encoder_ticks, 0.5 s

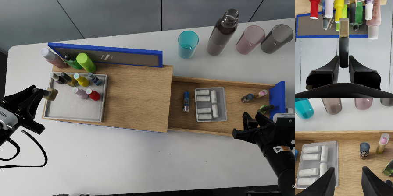R joints 17 67 -12 46 -13 -28, 268 -264 140, 73 5 -68, -5 -99 -14, 32. L joints 38 76 -38 97 -58 -66, 336 310 285, 80 -46 -38, 48 88 -4, 16. Camera 196 -1 780, 22 6 -97, -4 -100 -7
2242,2816,1910,2567,1904,1735,32,2478,2914,1620,3148,1385,1296,16

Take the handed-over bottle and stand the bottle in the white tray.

2157,2872,1972,2515,1803,1779,31,2353,3052,1617,3096,1526,1423,9
